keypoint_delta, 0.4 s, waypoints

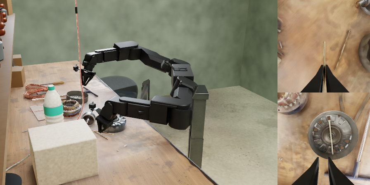R -348 635 1902, -26 94 -22, -67 -1 75, 16. L -185 694 1365, -40 89 21, 45 -1 90, 5. Base. Camera 756, 0 34 94, 100 0 0

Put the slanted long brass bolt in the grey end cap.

R610475493497498494492498506 L463437556483495495489494503
